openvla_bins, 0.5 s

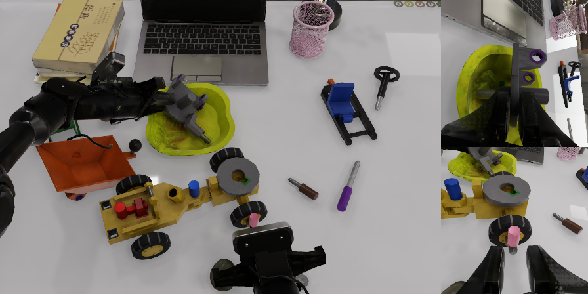R 61 141 701, -11 -45 89, 98 -20 2, 20. L -108 -87 862, 69 -8 72, 65 -36 -67, 8. Camera 726, 0 -56 -83

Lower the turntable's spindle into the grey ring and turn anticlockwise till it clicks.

128 128 128 128 128 128 55 128 115 108 128 127 128 0
